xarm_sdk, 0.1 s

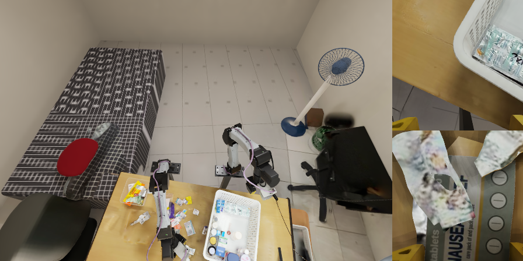R 484 -71 9, 23 38 -90, 85 -53 -1, 51. L 202 328 270, 39 14 -91, 36 -93 1, 54. Camera 482 18 1269, -54 -3 -84, -6 100 0
right.set_servo_cartesian([483.8, -71.3, 9.4, -179.2, -26.2, 57.5])
right.set_gripper_position(460)
left.set_servo_cartesian([201.8, 327.9, 270.1, 179.4, -24.3, 21.4])
left.set_gripper_position(489)

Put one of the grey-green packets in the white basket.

right.set_servo_cartesian([477.5, -75.7, -2.6, -178.9, -24.1, 56.8])
right.set_gripper_position(445)
left.set_servo_cartesian([201.4, 340.3, 267.4, 179.9, -24.9, 19.2])
left.set_gripper_position(498)
